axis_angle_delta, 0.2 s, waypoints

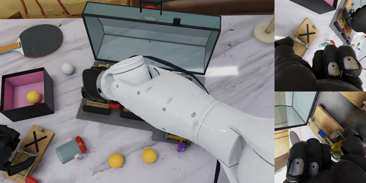R 544 133 43, 54 -19 -82, -34 -94 -1, 64, tips -74 -91 192, -63 -174 208, -50 -116 104, -25 -109 113, -14 -107 107. L 334 327 88, 41 -14 -90, -34 -94 -1, 74, tips -46 93 214, -31 181 219, -23 116 122, -2 109 119, 11 106 111. Camera 158 -5 698, 47 4 -88, 2 -100 -4

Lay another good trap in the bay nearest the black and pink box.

right position: -0.1 0.1 -0.4; rotation: 0.20 0.98 0.04 2.7; gripper: 6.9; thumb: -0.2 0.1 0.0; index: -0.2 -0.3 0.0; middle: 0.0 0.0 0.0; ring: 0.0 0.0 0.0
left position: 0.0 0.0 0.0; rotation: -0.94 -0.26 -0.22 0.6; gripper: 7.6; thumb: 0.1 0.0 0.0; index: 0.1 -0.1 0.0
